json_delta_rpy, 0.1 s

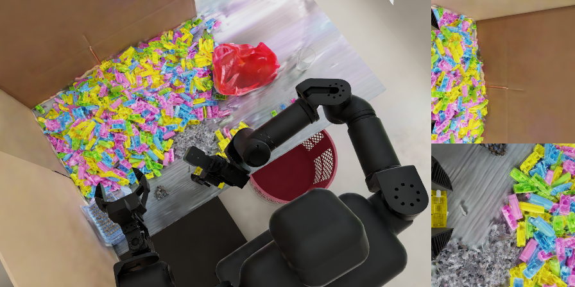R 392 86 52, 41 27 -87, 53 -85 -1, 44. L 471 297 252, 94 -14 -30, -14 -99 2, 94. Camera 147 167 1326, 22 -14 -97, -54 -84 -1

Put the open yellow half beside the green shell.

{"right": {"position": {"x": -3.0, "y": -8.1, "z": -0.4}, "rotation": {"roll": 0.0, "pitch": 0.3, "yaw": 2.6}, "grip": 0.35}}
